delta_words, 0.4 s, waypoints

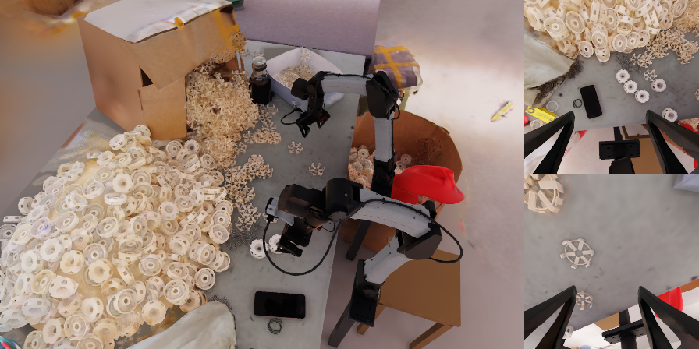R 207 1068 1079, 1 100 -1, 78 0 62, 85. L 66 864 477, -41 90 16, 34 -2 94, 98. Camera 1162, 0 79 62, 100 0 0

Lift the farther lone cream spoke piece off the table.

R left 64 down 29 near 23 ccw 8 open 1 L right 0
